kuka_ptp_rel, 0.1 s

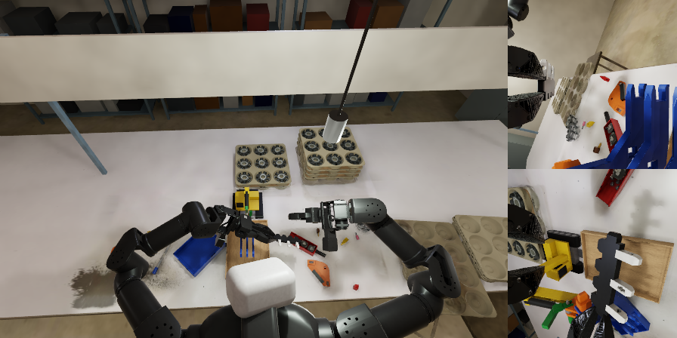R joints -84 -74 68 -112 25 -50 47, 452 -176 318, 39 49 -78, -19 87 46, 30. L joints -77 44 -71 -110 -94 -46 29, 371 -83 306, -16 -87 -47, 94 1 -35, 16. Camera -57 16 1258, 64 -3 -77, -5 -100 0

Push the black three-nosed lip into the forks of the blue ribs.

R: GRIP(30.8)
L: PTP_REL {A1 4.89, A2 2.61, A3 3.20, A4 -2.38, A5 0.80, A6 0.61, A7 3.45}
L: GRIP(0.0)
